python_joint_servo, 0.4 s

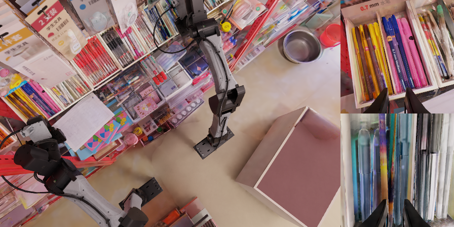R joints -17 111 121 -53 -2 -17, 498 -375 59, 71 -18 -68, -6 -98 20, 17. L joints 16 79 79 -22 20 19, 428 297 100, 93 -8 -36, -15 -97 -19, 18. Camera 62 7 802, 18 -13 -98, -59 -81 0
right.servo_j([-0.294, 1.929, 2.111, -0.930, -0.032, -0.300])
right.gripper.move(0.017)
left.servo_j([0.286, 1.378, 1.371, -0.387, 0.344, 0.340])
left.gripper.move(0.018)

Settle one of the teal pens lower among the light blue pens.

right.servo_j([-0.282, 1.933, 2.081, -0.913, -0.029, -0.299])
left.gripper.move(0.017)
